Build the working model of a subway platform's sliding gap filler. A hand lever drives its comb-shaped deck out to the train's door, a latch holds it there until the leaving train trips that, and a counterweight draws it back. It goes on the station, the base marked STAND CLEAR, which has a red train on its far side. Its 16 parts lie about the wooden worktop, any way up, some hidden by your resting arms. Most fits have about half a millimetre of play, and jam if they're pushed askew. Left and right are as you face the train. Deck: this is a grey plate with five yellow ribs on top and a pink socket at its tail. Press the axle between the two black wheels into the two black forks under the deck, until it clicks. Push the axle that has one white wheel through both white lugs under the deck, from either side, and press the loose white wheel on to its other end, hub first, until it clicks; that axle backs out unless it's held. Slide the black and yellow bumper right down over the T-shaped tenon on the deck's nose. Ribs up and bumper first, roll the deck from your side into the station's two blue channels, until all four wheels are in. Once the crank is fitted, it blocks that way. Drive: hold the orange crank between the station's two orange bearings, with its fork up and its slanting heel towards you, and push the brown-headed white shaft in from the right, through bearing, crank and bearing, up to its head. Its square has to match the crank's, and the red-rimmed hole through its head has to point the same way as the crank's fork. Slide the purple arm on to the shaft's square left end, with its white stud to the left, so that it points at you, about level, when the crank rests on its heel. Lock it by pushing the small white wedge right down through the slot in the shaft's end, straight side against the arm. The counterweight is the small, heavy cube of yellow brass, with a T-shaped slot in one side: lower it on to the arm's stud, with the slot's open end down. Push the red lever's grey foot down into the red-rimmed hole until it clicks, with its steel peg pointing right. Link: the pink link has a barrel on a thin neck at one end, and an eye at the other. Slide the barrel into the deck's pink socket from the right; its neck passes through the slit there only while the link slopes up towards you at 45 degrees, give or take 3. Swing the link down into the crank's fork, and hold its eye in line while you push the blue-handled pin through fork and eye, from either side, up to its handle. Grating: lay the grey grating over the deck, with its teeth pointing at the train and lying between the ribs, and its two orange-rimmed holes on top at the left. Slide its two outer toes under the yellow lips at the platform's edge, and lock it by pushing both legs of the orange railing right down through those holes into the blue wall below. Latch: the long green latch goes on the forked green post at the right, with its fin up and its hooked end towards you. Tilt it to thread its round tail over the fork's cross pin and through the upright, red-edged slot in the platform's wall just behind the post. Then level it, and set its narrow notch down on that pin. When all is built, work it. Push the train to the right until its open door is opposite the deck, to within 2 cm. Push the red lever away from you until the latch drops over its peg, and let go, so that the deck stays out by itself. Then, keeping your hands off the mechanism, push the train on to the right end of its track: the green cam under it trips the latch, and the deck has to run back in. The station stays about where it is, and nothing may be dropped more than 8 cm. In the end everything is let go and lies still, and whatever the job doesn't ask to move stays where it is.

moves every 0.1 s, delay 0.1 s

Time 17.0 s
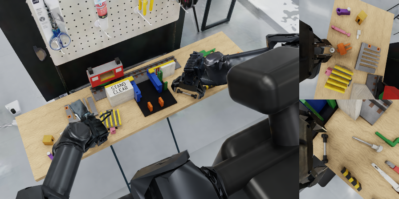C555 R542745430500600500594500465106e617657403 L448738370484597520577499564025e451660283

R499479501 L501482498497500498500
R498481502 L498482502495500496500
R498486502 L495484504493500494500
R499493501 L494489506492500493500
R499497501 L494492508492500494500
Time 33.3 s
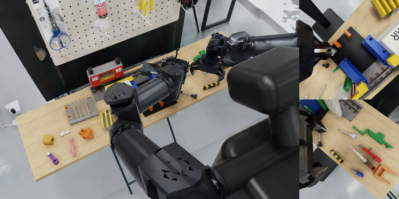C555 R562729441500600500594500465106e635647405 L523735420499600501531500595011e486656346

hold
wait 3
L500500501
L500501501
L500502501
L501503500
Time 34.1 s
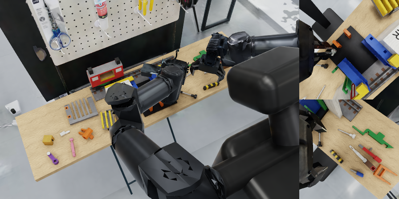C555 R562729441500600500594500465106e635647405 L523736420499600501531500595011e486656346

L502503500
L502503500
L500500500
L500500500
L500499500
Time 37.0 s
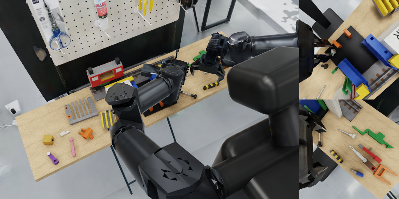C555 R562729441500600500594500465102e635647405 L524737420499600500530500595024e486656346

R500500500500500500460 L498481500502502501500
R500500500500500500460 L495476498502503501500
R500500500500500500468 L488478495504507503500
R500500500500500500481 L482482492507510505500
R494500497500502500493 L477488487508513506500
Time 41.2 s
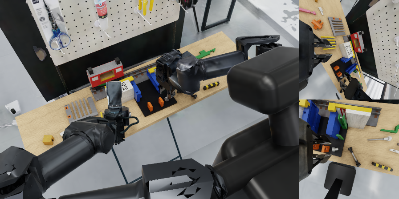C555 R517730421499600500567501426034e595657400 L472710390495571570600500507024e440629285

R502510500500499500500
R500510500
R500511500500498500500
R499510499
R500508499
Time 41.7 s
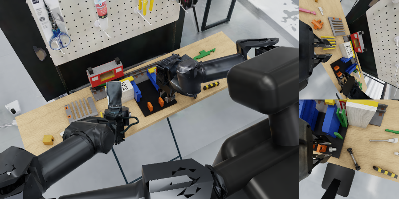C555 R518735421499600500570501428034e595658398 L472710390495571570600500507024e440629285

R500508499
R500508500
R500507500
R500504500
hold
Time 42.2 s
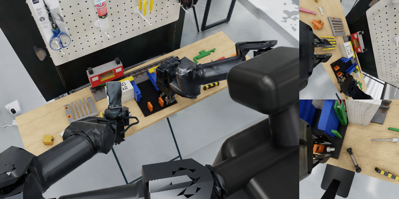C555 R518739421499600500570501428034e594660397 L472710390495571570600500507024e440629285

hold
hold
R500500500500499500466
R500500500500499500466
R500500500500500500479
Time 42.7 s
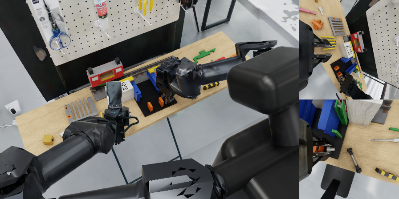C555 R517739421499600500570501429020e594660397 L472710390495571570600500507024e440629285

R501500501500500500481
R501500501500500500481
R500500501500500500481
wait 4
R501495500 L504497502499502498500
R501490500 L507495503497503496500
R501480499502497501490 L512488508495505493500
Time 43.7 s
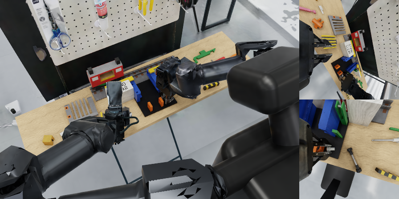C555 R518738420499600500570500429019e595659398 L474710389498572569600497505024e440629285

R500473499504495502490 L517484511493508490500
R501471497508490503490 L519479514492509490500
R502472495510487504490 L519478514492509490500
R503474493511486504490 L521477515492509489500
R504475494511485504490 L520479514491509489500
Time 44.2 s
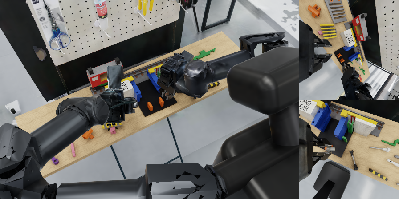C555 R517726418494599511580512442019e601655402 L485703392523581554597477492024e440624294

R503476492511485504490 L521479515491510489500
R503476493511485504490e516479512 L520479514491509489500
R503477492511485505490e515478511 L521479514491509489500e509495534
R503475495512485505490 L521480514491509488500e512496536
R503477494512485504490 L523481514491509487500
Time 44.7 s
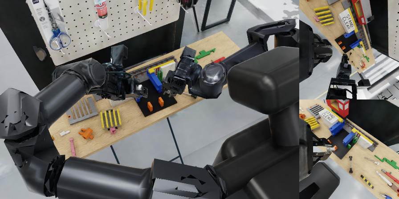C555 R518714413480594527591528469019e610647407 L496693397549581532587454482024e444619311

R503479493512485504490 L522483512491509489500
R503480492511485504490 L523481513491509489500
R503480492511485504490 L523481513490509488500
R503480492511485504490 L521482513491509489500
R503482492511485504490 L520483512492508490500
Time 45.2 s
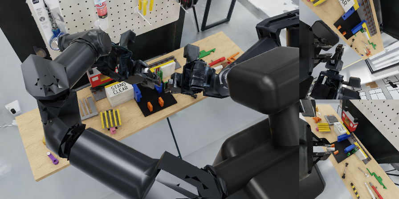C555 R519704408464585538593538503019e617640410 L508684401571570507570432479024e454616330

R503483493511486504490 L516488509494506493500
R504483492511486504490 L511492507496504496500
R503484492511485504490 L505497504498501498500
R503485492511486504490 L502500502
R503486493510487504490
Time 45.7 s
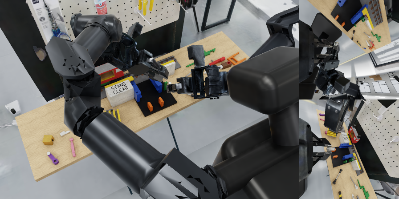C555 R519695404447573542584541536019e624634411 L514679404577563495561424479024e463615341

R503489493509488504490 Le502492501
R503491497507491503490 Le503491502
R503493497505493502490
R502492497506493502490
R502493496506493502490
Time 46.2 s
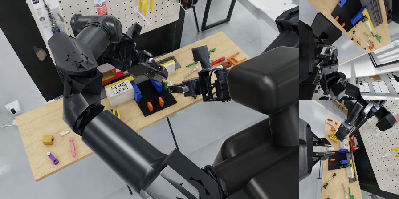C555 R520691400435564540573539556019e630631411 L514679404577563496561424480024e463613341

R502494497505495502490e509501498 L502499501
R501495497504495502490e509502498
R501496496503495502490
R501497498502498501490
Le502495501
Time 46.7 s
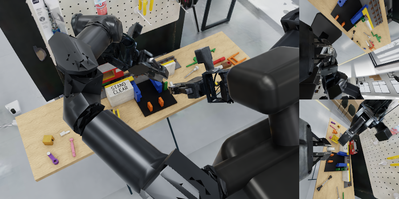C555 R520689399429559538566536566019e634630410 L514679404577563495561424480024e464613341

Le502495501
L498501500
hold
hold
hold
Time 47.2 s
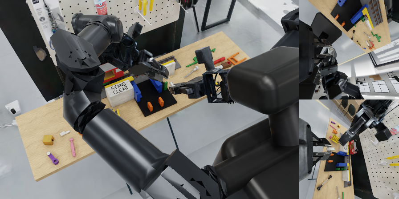C555 R520688398429559539566536566019e634630410 L514679404578563495561423480024e464612342

L504505500500501501500
L509509500
L511510499
L509510498
L508508498500501500500
L508507498
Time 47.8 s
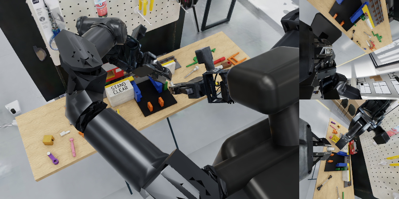C555 R520688398429559539566536566019e634630410 L517682404577564495562424479024e465613343

L507505499
L506505499
L507505499
L506504498
L504502499
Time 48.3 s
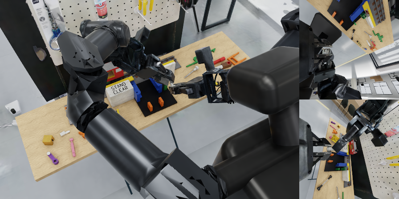C555 R520688398429559539566536566019e634630410 L520685404576564495562425478024e465614343

L502501499
hold
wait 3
L501501500500500500475
L500500500500500500475
L500500500500500500486
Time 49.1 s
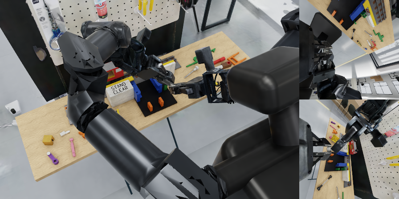C555 R520688398429559539566536566019e634630410 L521685404576564495562424478012e465615343

L500500500500500500489
L500500500500500500489
L500500500500500500489
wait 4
R500499500500500500515
R500499500500500500515
R500500500500499500512
hold
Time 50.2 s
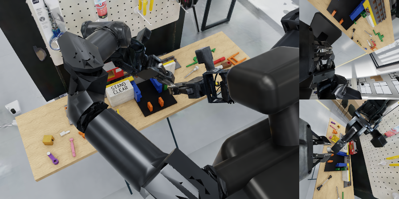C555 R520688398429559538566536566031e634630410 L521685404577564495562424478011e465615343

R501501502
R501501502
hold
R504498499
R508495497
R513491494 L500502500
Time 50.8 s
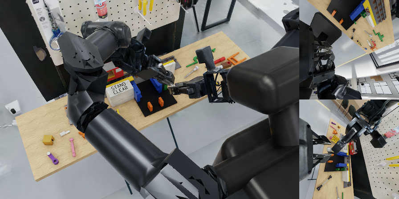C555 R521687398429559538565536567032e635629410 L521685404577564495562424478011e465615343

R517488493 L500503501502500500490
R515489495 L501510504506502502490
R511491497 L502516505509503504490
R506496499 L504523507513503506490
R502499500 L504527508516504507490
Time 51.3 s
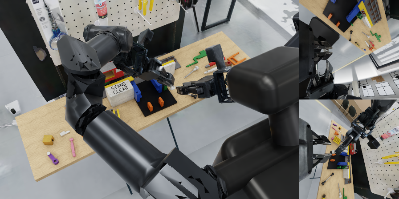C555 R527682394429559538565536567032e641627408 L521690406573568500565431469011e464617342

L506528507516504506490
L506529508516504506490
L505530507516505506490
L506530507516505507490
L505531506516504507490e495524492
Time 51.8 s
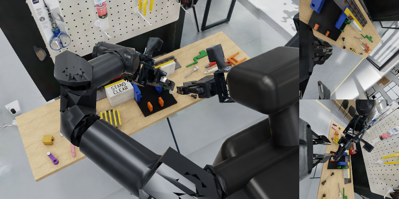C555 R527682394429559538565536566032e641627408 L523705413564574518569454445011e460624338

L506531506516504506490e496526492
L507531507515504505490
L507531506515504506490
L506530505514504507490
L506527503512503505490
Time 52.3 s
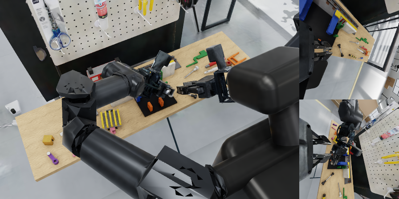C555 R527682394429559538565536566032e641627408 L524720418556574538569483430011e459634335

L505521502509502503490
L502518500505502503490
L502515501503502502490
L501512501503501501490
L501511500
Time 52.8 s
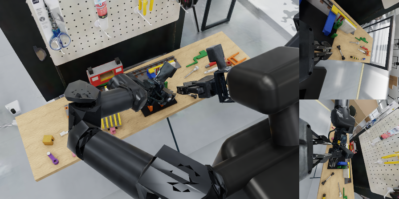C555 R527682395429559538565536566032e641627408 L526729420554571545567497426011e460640335

L501510500502500501490
L501506501
L501507499
L501507500
L501508499
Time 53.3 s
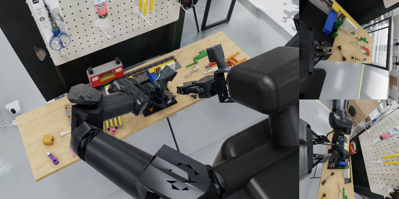C555 R527682395429559538565536566032e641627408 L526732420553570547567499426011e461643335

L501505499
L500502499
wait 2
L501501500
L501502500
L500503500
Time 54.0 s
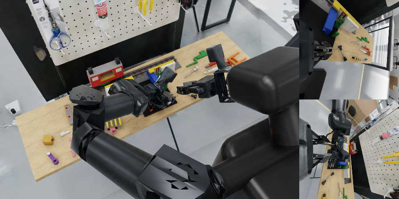C555 R527682395429559538566536566032e641627408 L526734420553570547567499426011e462644335

L500503500
L500503500
L501503500
L501504500500501501490
L501503500
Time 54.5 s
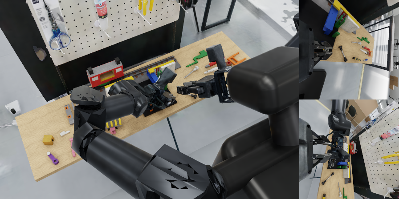C555 R527682395429559538566536566032e641627408 L526735420553571547567500426011e463645335

L501502500
L500503500
L500503500
L500500500
hold
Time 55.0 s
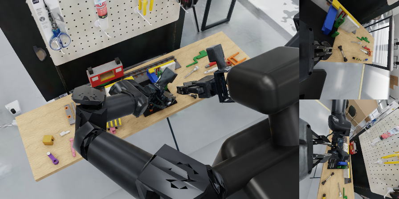C555 R527682395429559538566536566032e641627408 L526735421553570547566500425011e463645335

hold
hold
L500500500500500500514
L500500500500500500514
L500500500500500500512
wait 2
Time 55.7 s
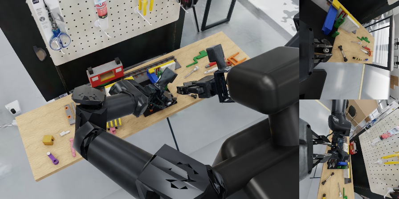C555 R527682395429559538566536566032e641627408 L526735421553571547566500425024e463645335

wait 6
L498497498
L495493496
L487485492501498500500
L482480488501497500500
L475478483499493500500
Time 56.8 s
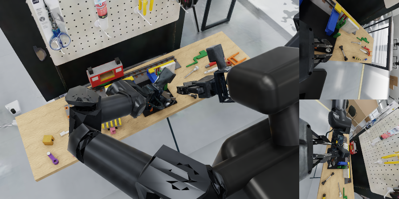C555 R527682395429559538566536566032e641627408 L523732418553570548567500426024e459642332

L471476481497488501500
L471479481497486501500
L473480482497486501500
L479487486497490501500
L478488487498490501500e489498477
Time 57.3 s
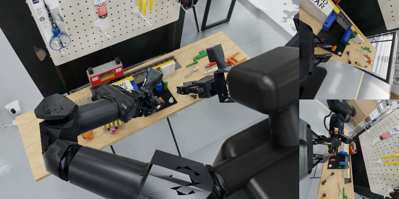C555 R527682395429559538566536566032e641627408 L510723408540574553582497443024e449635319

L474489484497486501500e488499472
L480493486497489500500
L481496485497490500500
L474497482497486501500
L479497486498489501500
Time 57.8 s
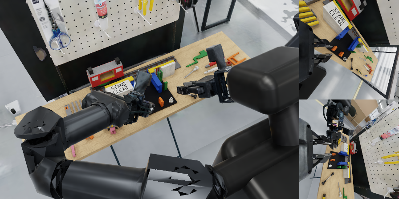C555 R527682395429559538566536566032e641627408 L498720400527578557592496462024e444633309

L480499486497490500500
L475502482496487501500
L479502486497489501500
L481505485497490500500
L475507482497487501500
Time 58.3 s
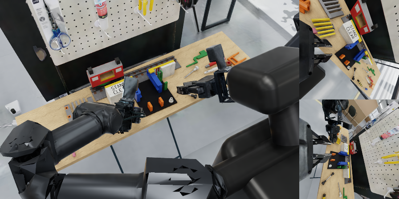C555 R527682395429559538566536566032e641627408 L487720393514581556598495482024e442632300

L479507484497489501500
L482510483496489500500
L478512482496488501500
L479512483497490501500e500507485
L483511487497491500500e501508488
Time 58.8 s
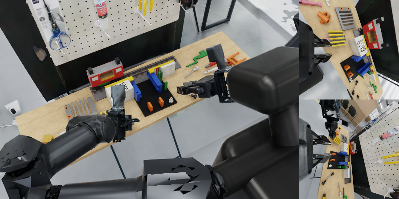C555 R527682395429559538566536566032e641627408 L475724384501585553600497504024e441633293

L486510489498492500500
L488509490498493501500
L489508492498494501500
L491506494499496500500
L493505495499497500500
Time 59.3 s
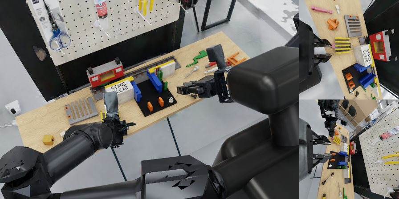C555 R527682395429559538566536566032e641627408 L469729380494586550599498516024e441635289

L495505495499497500500
L495505495499497500500
L494505495499497500500
L494505495499497500500
L495504496
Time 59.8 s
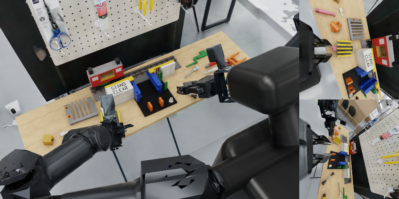C555 R527682395429559538566536566032e641627408 L466730378491587548598498521024e441636288

L497503497
L498501499
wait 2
L498507503499499501500
L496512507
L498514508
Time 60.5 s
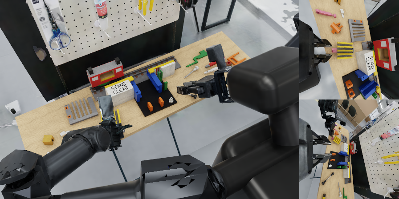C555 R527682395429559538566536566032e641627408 L464733378490587547597499523024e441636288

L498512506
L499511504
L499509504499501501500
L499507503
L500506503
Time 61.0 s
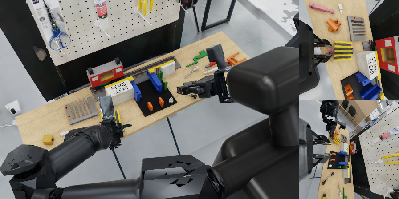C555 R527682395429559538566536566032e641627408 L463738381489588547597500522024e442639293

L500507503
L500508503
L500505502
L500502500
hold
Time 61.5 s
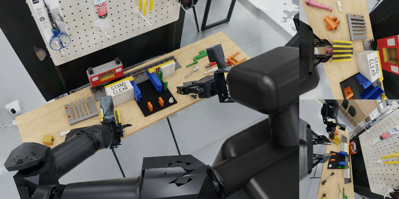C555 R527682395429559538566536566032e641627408 L463740383489588547598500522024e443640295

hold
hold
L501501500500500500475
L501501500500500500475
L500501500500500500480
L500500500500500500480
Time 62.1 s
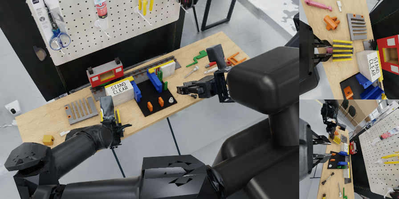C555 R527682395429559538566536566032e642627408 L463740383489588547598500522020e443640295

L500500500500500500480
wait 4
R502503504501498499500 L501496500
R504505508502496497500 L501491500
R508511519503492495500 L509481502500501500490
R510514526505487493500 L517473505501503500490
R512513531506489493500 L527474508502505500490
R510509528505491494500 L530479508502505500490
